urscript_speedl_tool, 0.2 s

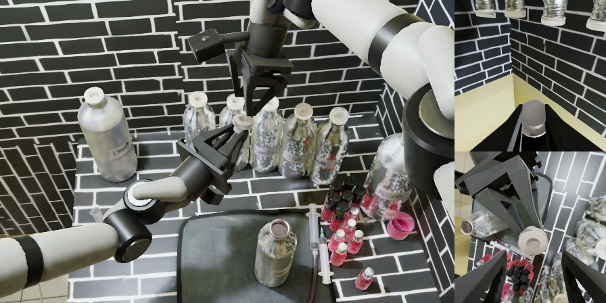R 31 585 497, -23 92 -31, -32 23 92, 52. L 18 640 474, 66 -9 75, -75 4 66, 20. Camera 904, 0 83 56, 100 0 0

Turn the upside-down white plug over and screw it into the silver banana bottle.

speedl(in_tool([-0.009, 0.005, 0.057, -0.01, 0.04, -0.02]), a=5) # right
rq_move(107) # right
speedl(in_tool([0.000, 0.000, 0.000, 0.00, 0.00, 0.00]), a=5) # left
rq_move(233) # left
